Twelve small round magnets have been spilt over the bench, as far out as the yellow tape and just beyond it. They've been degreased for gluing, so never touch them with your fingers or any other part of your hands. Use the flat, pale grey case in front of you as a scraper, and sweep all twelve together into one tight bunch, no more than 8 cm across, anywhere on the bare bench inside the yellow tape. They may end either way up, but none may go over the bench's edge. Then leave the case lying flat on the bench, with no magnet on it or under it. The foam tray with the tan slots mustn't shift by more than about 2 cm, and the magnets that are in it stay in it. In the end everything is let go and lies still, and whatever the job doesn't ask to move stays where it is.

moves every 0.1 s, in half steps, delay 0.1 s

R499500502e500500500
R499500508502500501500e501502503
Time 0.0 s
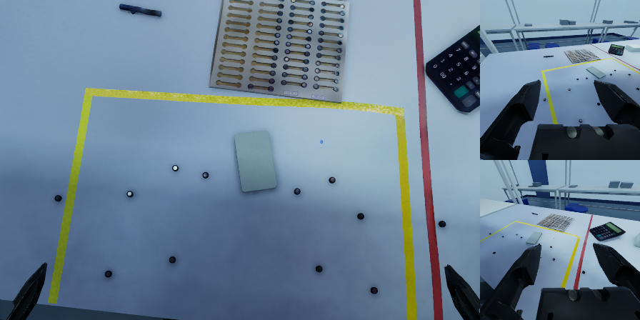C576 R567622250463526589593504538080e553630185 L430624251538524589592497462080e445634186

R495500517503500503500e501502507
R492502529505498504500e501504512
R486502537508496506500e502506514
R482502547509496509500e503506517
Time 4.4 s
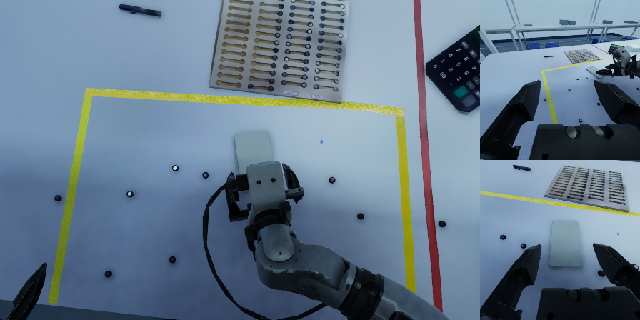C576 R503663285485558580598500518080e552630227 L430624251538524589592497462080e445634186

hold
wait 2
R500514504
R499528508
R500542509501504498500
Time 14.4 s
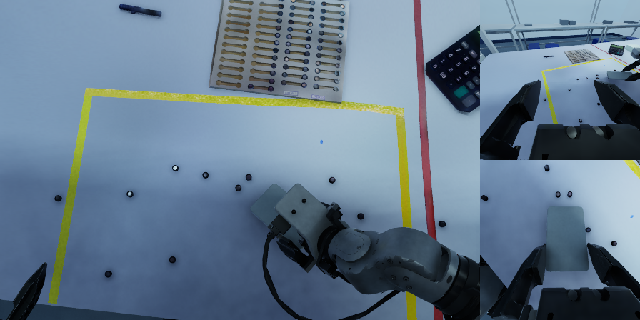C576 R517661262464587532568501574062e571609229 L430624251538524589592497462080e445634186

hold
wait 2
R513498501501498498490
R528496501501496498490
R571494497497492492490
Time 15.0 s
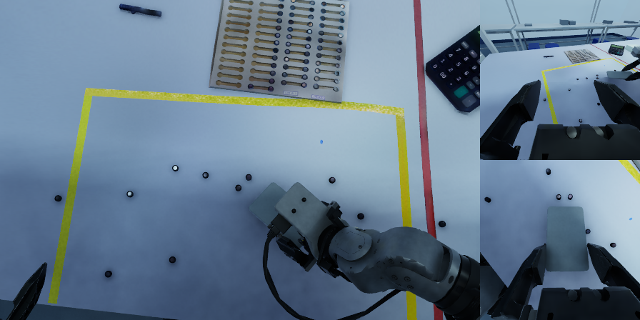C576 R518660262463587532567501574062e572607229 L430624251538524589592497462080e445634186

R604494491493488486490
R632494484488486482490
R633494480488484484490
R643494478487486481490
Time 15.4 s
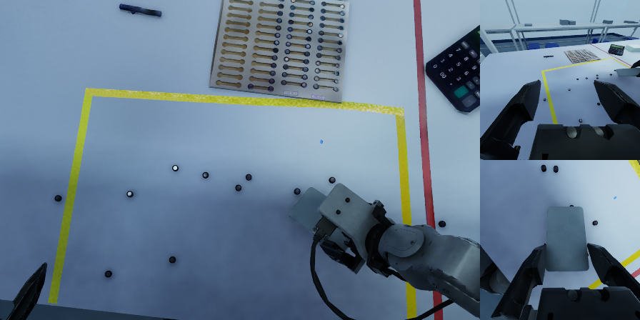C576 R536659261468591525562500578062e578596222 L430624251538524589592497462080e445634186

R646494477485484480490
R649494474486486478490
R654492472486486478490
R658490469486486476490
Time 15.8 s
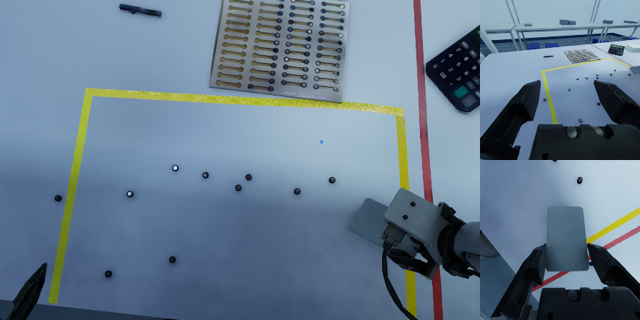C576 R560657257475596516555500584062e579585215 L430624251538524589592497462080e445634186

R660490470485486476490
R662490469485488474490
R666492466486488472490
R635516468487492479490
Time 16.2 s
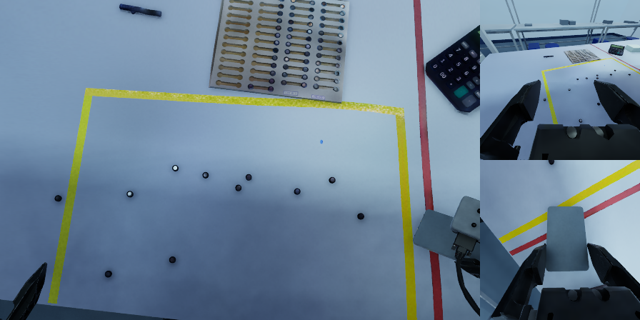C576 R584655254485599508546500589062e579584214 L430624251538524589592497462080e445634186

R608536469488496482490
R571540472492500488490
R554530476495504491490
R526518485498504495490
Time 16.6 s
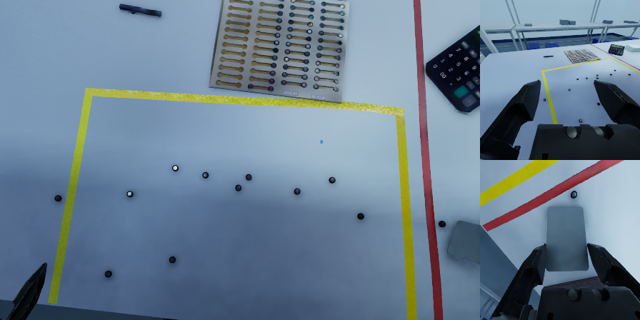C576 R598661251491600503541501591062e580592216 L430624251538524589592497462080e445634186

R508516492497502497490
R481514503496498498490
R462514512496496498490
R443512521496492500490
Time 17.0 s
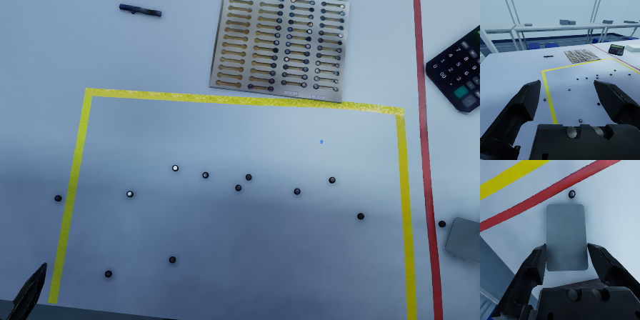C576 R596663253490599505539500592062e579593217 L430624251538524589592497462080e445634186

R439510525496490498490
R441506524498492499490
R442506522498496499490
R443506516498504499490
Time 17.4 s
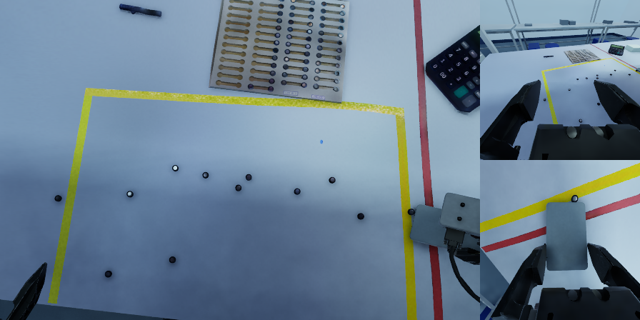C576 R582664259487599504532501595062e579593219 L430624251538524589592497462080e445634186

R441506515498510499490
R437506514497516501490
R430508515499520502490
R435508513499518502490
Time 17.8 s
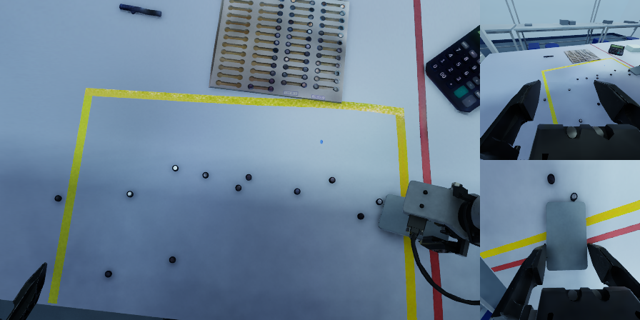C576 R570665263486599505534501594062e578595222 L430624251538524589592497462080e445634186

R442506514498516499490
R455506517498508499490
R467506520499502497490
R473506527499490497490
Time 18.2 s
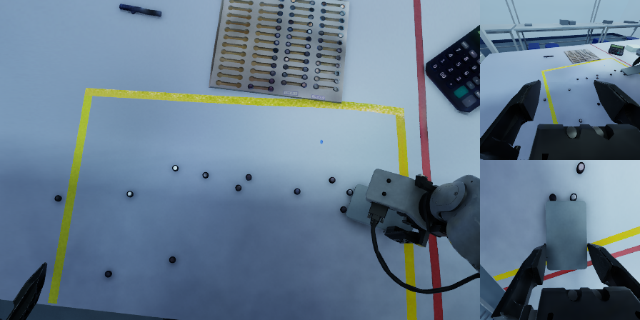C576 R558666267484598506539501592062e576598226 L430624251538524589592497462080e445634186

R468506532500482496490
R462506536500474496490
R456506535499472497490
R452506534500472500490
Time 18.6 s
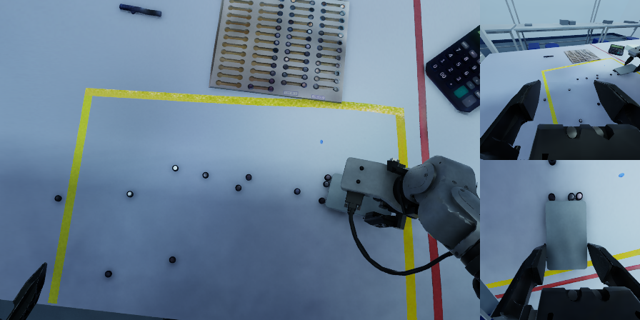C576 R549666273482598504527501596062e572601233 L430624251538524589592497462080e445634186

R451506531500472500490
R447506525500478500490
R445504521500482500490
R436504516500488500490
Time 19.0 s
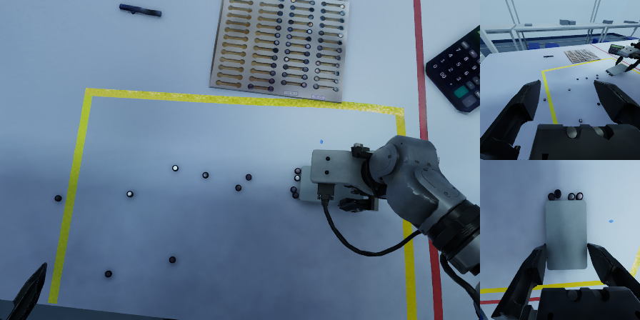C576 R538667278479598501510501600062e565604240 L430624251538524589592497462080e445634186

R430504515500490500490
R431504513500492500490
R437504514501494498490
R456502511501498498490
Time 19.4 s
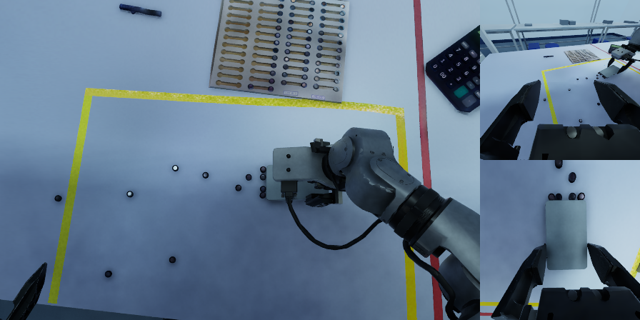C576 R523667280476597499501502600062e558606245 L430624251538524589592497462080e445634186

R471502507501498498490
R499498506
R515494505
R531476505
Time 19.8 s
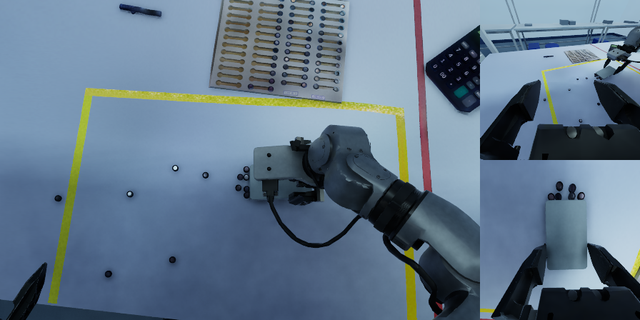C576 R518667280476597498499502600062e555606247 L430624251538524589592497462080e445634186

R538462504
R530446500
R522436501
R514442502
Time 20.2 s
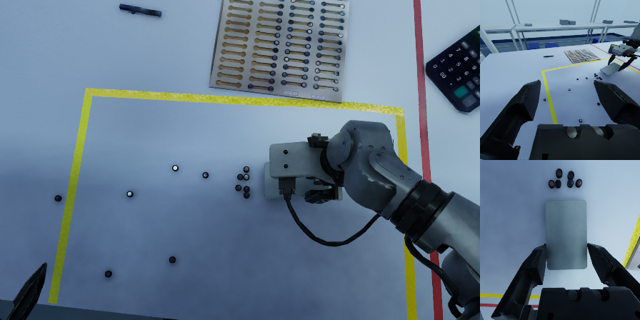C576 R524661280477597499499501600062e559603246 L430624251538524589592497462080e445634186

R511456500
R504476500
R505486504
R504492506
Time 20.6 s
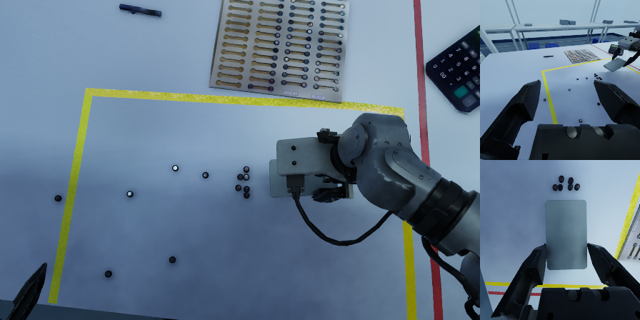C576 R526655279477597498498502600062e561599245 L430624251538524589592497462080e445634186

R503492508
R503492508
R503492508
R504494506
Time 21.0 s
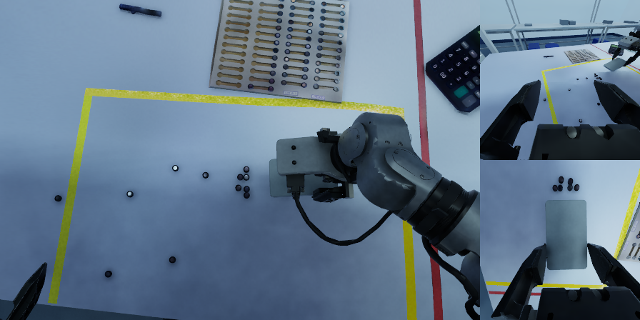C576 R526655280477597498499501600062e561599245 L430624251538524589592497462080e445634186

R503496503
hold
hold
hold
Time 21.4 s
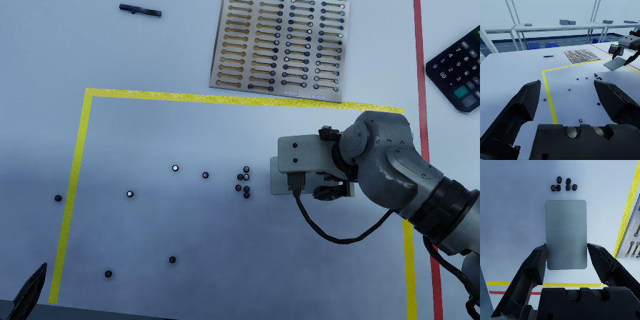C576 R526654280477597499500501600062e562598245 L430624251538524589592497462080e445634186

hold
R493506490498498504490
R487510481499496506490
R466520454500488511490
R449528432498482514490
R436532417497476516490
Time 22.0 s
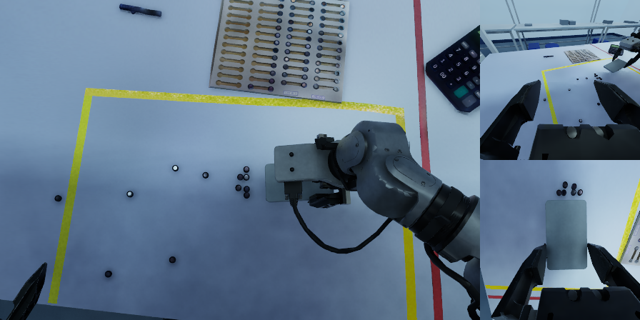C576 R523656276473596498496501600062e563600244 L430624251538524589592497462080e445634186

R433532414497476516490
R435532419498478514490
R439536421496478514490
R451540432494482513490
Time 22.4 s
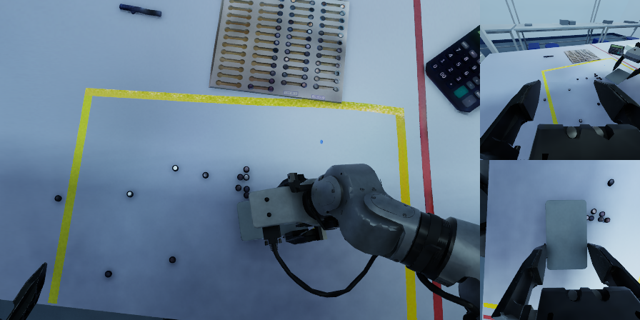C576 R512661263465593494484501599062e563605241 L430624251538524589592497462080e445634186

R460544441494484513490
R470542458497488512490
R479540469497490512490
R488534477496494509490
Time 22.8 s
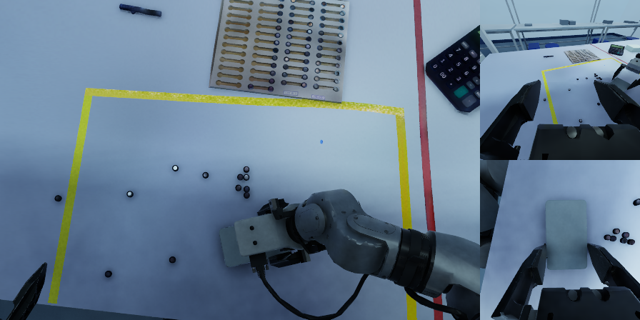C576 R507667256459591489477501597062e562610240 L430624251538524589592497462080e445634186

R491528481497494507490
R492518483496494505490
R494512484497494503490
R495508482
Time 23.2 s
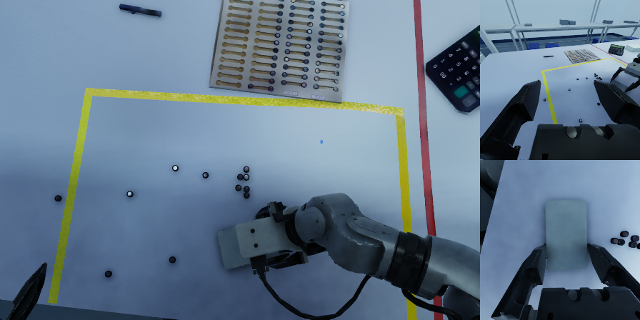C576 R506670255456589489476501597062e562612239 L430624251538524589592497462080e445634186

R495508482
R495508482
R495508482
R495504487
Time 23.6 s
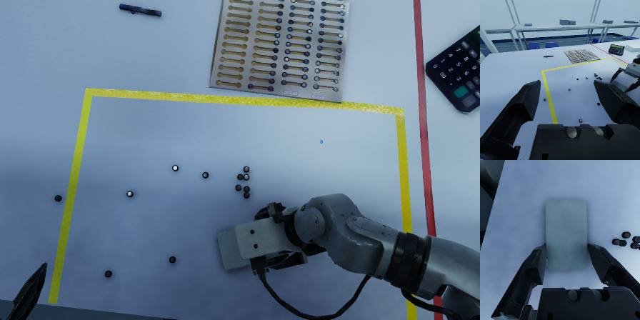C576 R506671255456589488476501597062e562612239 L430624251538524589592497462080e445634186

R495502491
R498500495
hold
hold
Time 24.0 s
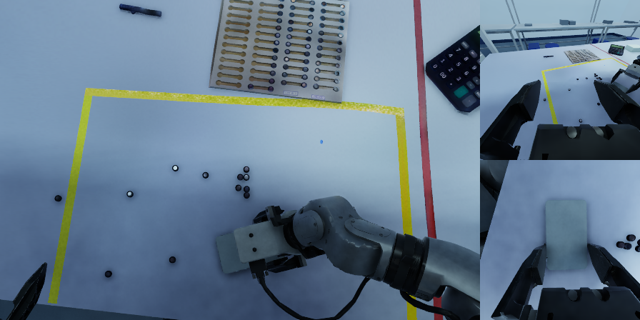C576 R505671253456589487474502597062e562612238 L430624251538524589592497462080e445634186

hold
hold
R500500500500502500519 L509506500499504502500
R500500500500502500519 L520512500498508504500
R504484500500504500517 L544526500495518507500
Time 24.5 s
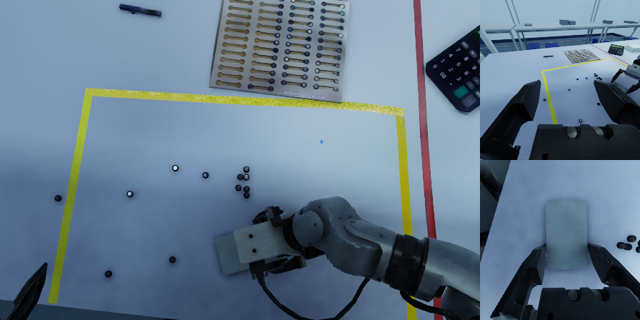C576 R505671253456589487474502597070e562612238 L431625251538525589592497461080e445633185

R509466504499506502500 L564536500494526508500e512486468
R538438513500516509500 L588548499491538511500e513482462
R562420523502524514500 L606552503493546512500
R590418529504536521500 L618554506494550513500
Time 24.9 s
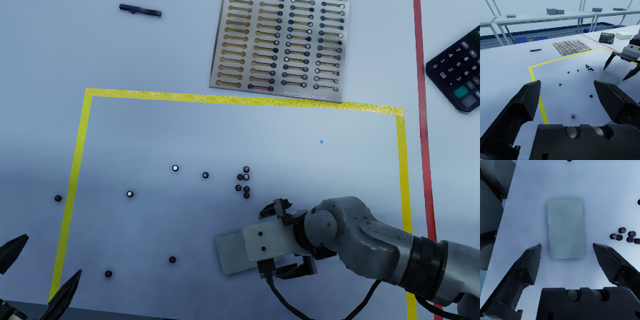C576 R510665254454588490481501598079e567608235 L441632250550532580585499447080e447632181

R594422529505540528500 L617560502491548516500
R600430536508546532500 L618562500490548517500e488490493
R599432544511548535500 L619562498489548515500e477492503
R599436548512552536500 L620564496489550515500
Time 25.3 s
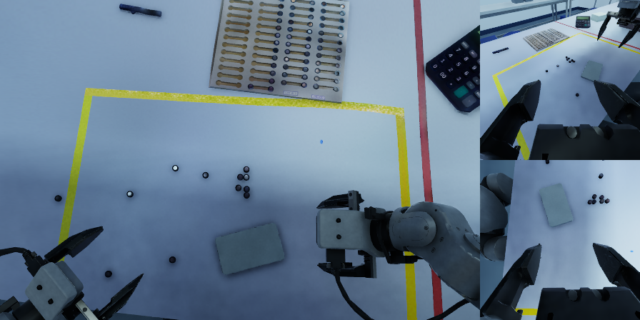C576 R529655257443582503506501600079e578596221 L460642251566542562567503426080e448632180

R604436552512556536500 L620564496490548513500
R598438550513554534500 L611564497490546513500
R595440548513554530500 L604566493488544512500
R573450539512542523500 L586560492489536510500
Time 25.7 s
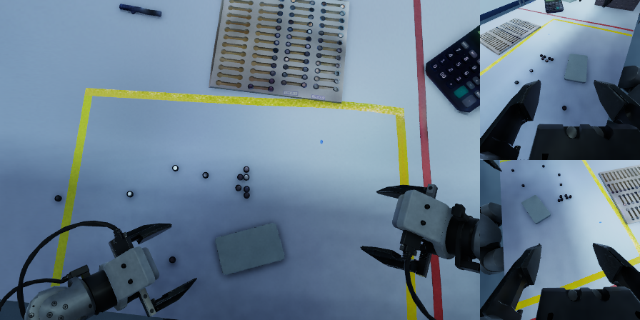C576 R546647262432569525537502593079e580588213 L479653251576551539544503410080e444633186

R556460531509532515500 L572552490490532509500
R532474521508518508500 L551538490491522505500
R523484512504510502500 L536526492494516504500
R514492508 L520512494497508501500
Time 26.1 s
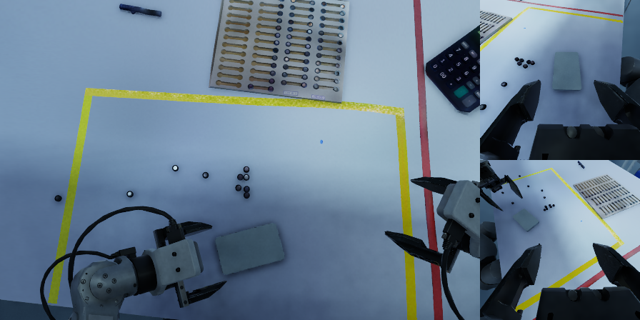C576 R553642266431561538550503586079e580586211 L490661250579557523528500404080e444636194

R515494506 L514504498
R514494508 L509498500
R512494507 L509496500
R511496505 L508494501
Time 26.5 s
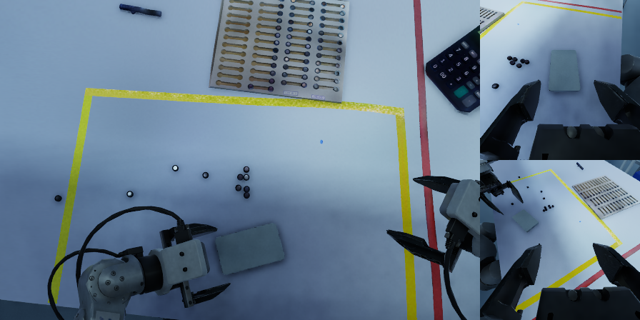C576 R553641266431561539551502586079e580586211 L491663249579558521526499403080e444637194

R505498502 L508494501
R504500502 L506494501
L504496500
L502496501
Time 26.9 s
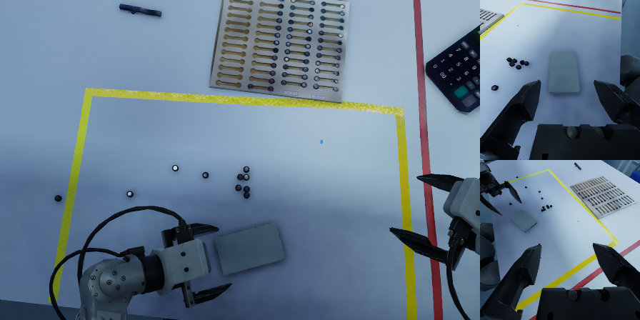C576 R554641267432561540552502585079e580585211 L492663249579558520526499403080e444637195

hold
hold
L505514504
L508528508
L508544506
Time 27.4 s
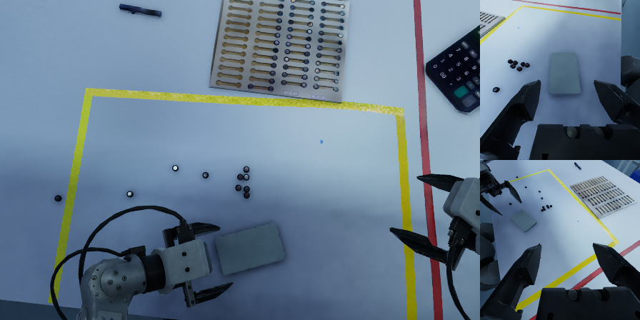C576 R554641267432561540552502585079e580585211 L492663250579557521525500403080e444637195

L507550503
L504540502
L502530501
L501518498
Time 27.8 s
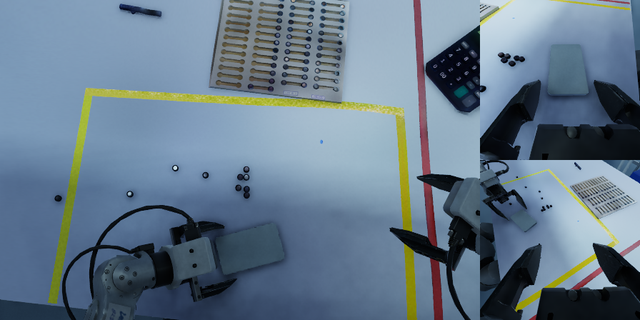C576 R554641267432561540552502585079e580585211 L493670251579557521525500403080e446638196

L501510498
L501504498
hold
hold
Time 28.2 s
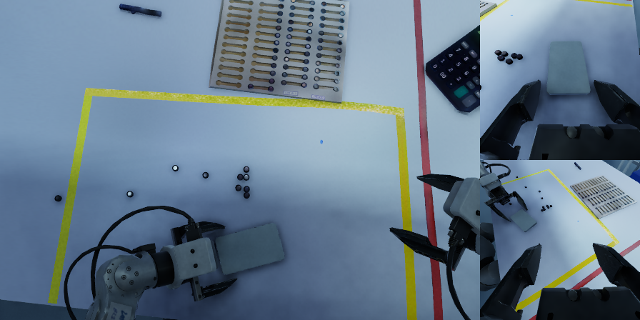C576 R554641267432561540552502585079e580585211 L494671251579557521525500403080e446638196

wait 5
L498502499497500501460
L498502499499500502460
L498500499499500502460
L496500498500500500460
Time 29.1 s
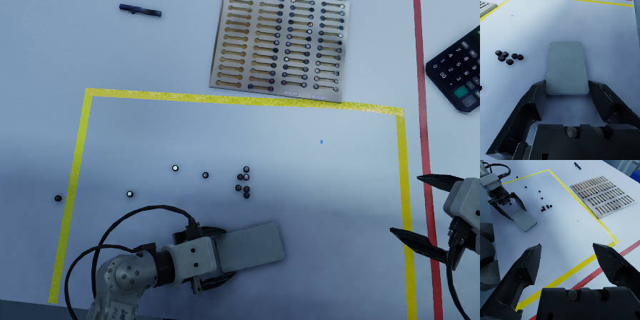C576 R554641267432561540552502585079e580585211 L494671251579557521525500403062e446638196

L492482499500498500460
L485466500500498500460
L449446493499494506490
L420430489503494508490
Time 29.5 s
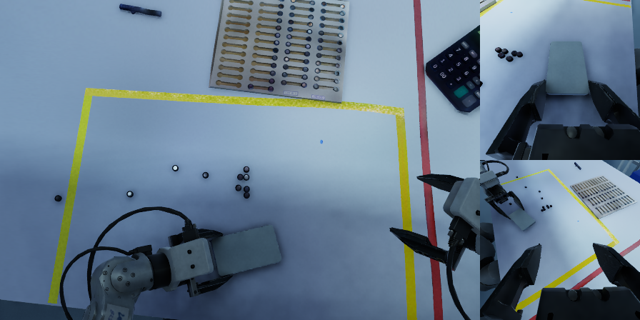C576 R554641267432561540552502585079e580585211 L491669250578559520526498404062e444636194

L386440476502492514490
L370454473503490517490
L360466471503490519490
L359466473505492519490
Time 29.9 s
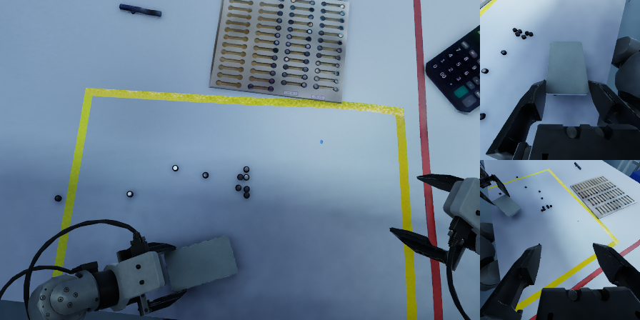C576 R554641267432561540552502585079e580585211 L472663243571567521531497405062e437629187

L355468471505492519490
L352470469504490521490e461428470
L350470469501490522490e460426478
L350468469501490522490
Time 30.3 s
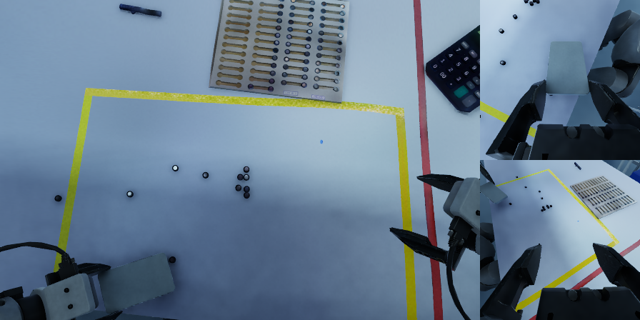C576 R554641267432561540552502585079e580585211 L448660236561576521535498406062e432620180

L363474474503490519490
L370484469501492518490
L404500475499496513490e475464513
L434510482500498509490e476468515
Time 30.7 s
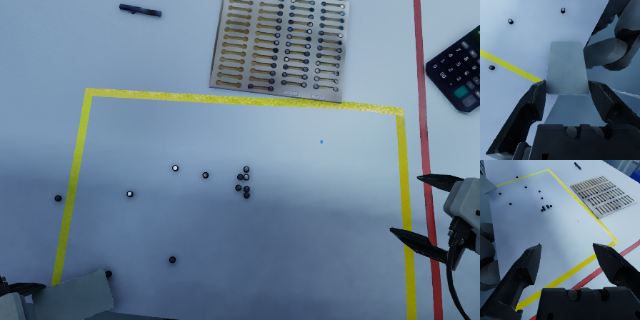C576 R554641267432561540552502585079e580585211 L426658229552583521539498408062e427612180

L467508494
L486502502
L490494507
L492490508
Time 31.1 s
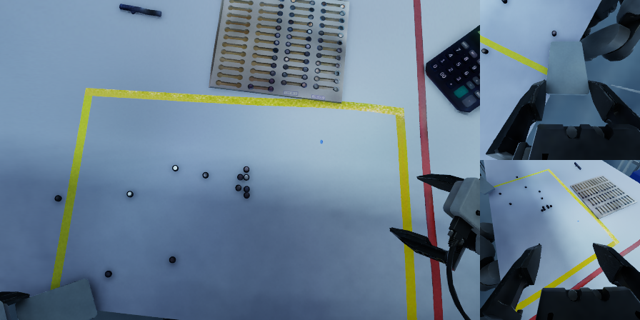C576 R554641267432561540552502585079e580585211 L421660227551584519539497408062e425609182

L492490508
L491490509
L492492508
L493494506
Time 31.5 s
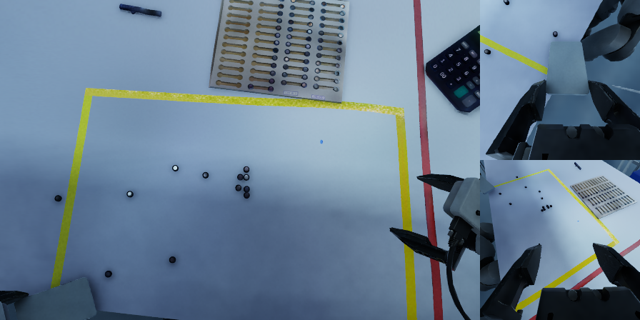C576 R554641267432561540552502585079e580585211 L421660227551584520539498408062e424609182

L495496502
hold
hold
hold
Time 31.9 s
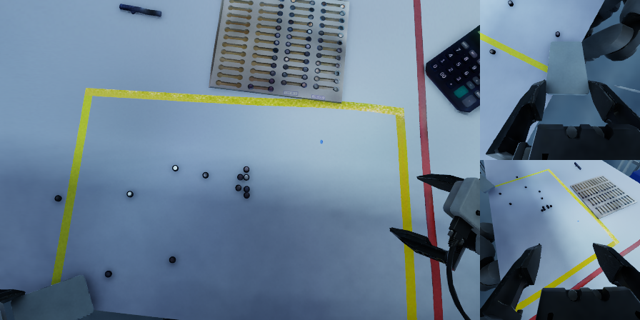C576 R554641267432561540552502585079e580585211 L420659228550584522540500408062e424609182

hold
L499504497501500494490
L498506495501500487490
L499528493500500489490
L501548492499502493490e492508523
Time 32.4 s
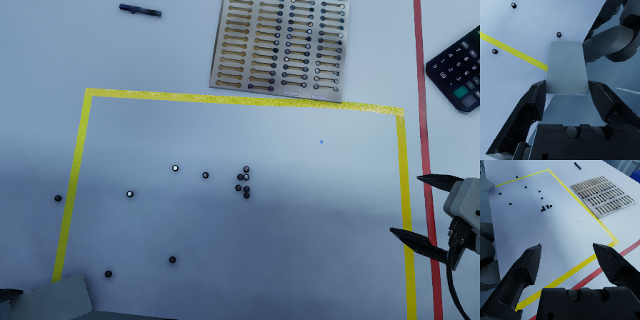C576 R554641267432561540552502585079e580585211 L419660228553582523540500408062e424610183

L511546496e491498516
L521534498
L541516511501500498490
L552510516500498500490
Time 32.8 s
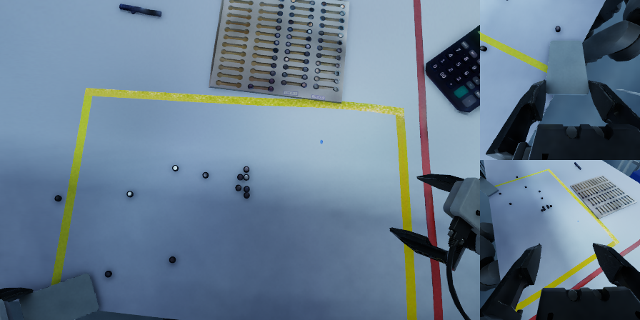C576 R554641267432561540552502585079e580585211 L421665228554581523539500408062e423610185

L566508514498490499490
L575508513498482499490
L581506510496474498490
L585506511496472500490
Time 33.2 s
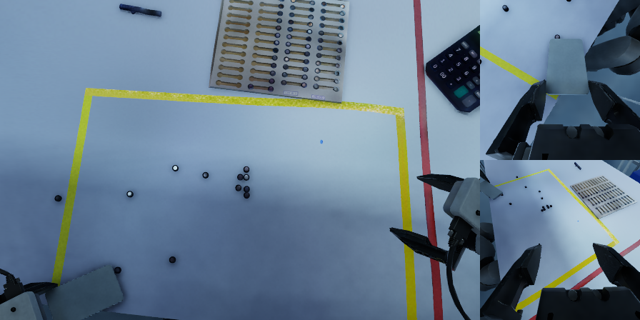C576 R554641267432561540552502585079e580585211 L431666231552581527547500412062e426609180

L585506516496470498490
L586506518498470499490
L582506521496476498490
L581506520494482499490
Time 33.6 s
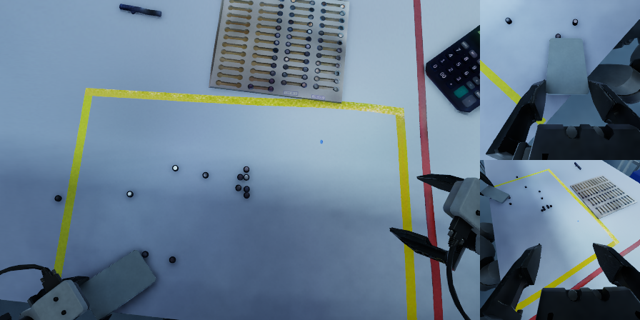C576 R554641267432561540552502585079e580585211 L445666234547580536562499422062e429610176

L579508528494488499490
L582510532492492499490
L582510538491494500490
L580510537491496500490
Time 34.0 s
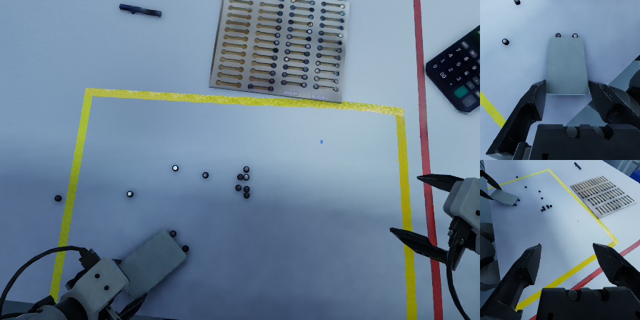C576 R554641267432561540552502585079e580585211 L457667242544581539568498427062e429617182

L573512537490502502490
L567512536491508500490
L561512545494514504490
L560510553497518503490
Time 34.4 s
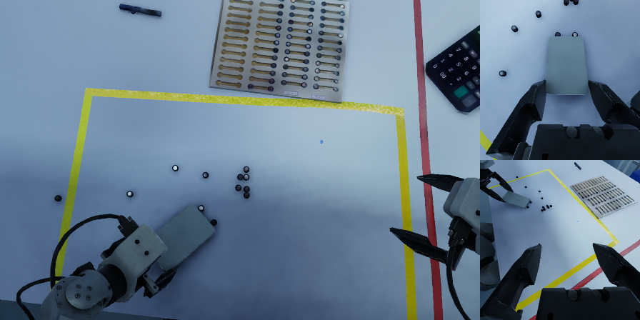C576 R554641267432561540552502585079e580585211 L468667253544581538568498426062e430628198

L557508554497518503490
L553506548498518504490
L544502535499514502490
L532498527502510501490
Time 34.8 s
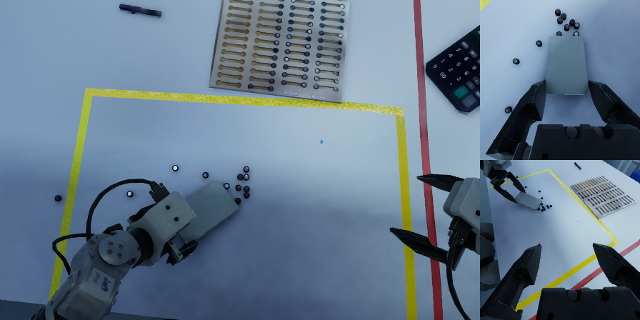C576 R554641267432561540552502585079e580585211 L477667263546582535561499421062e433631213

L512494507
L498490495
L485474485
L479458484502502501490e472478494
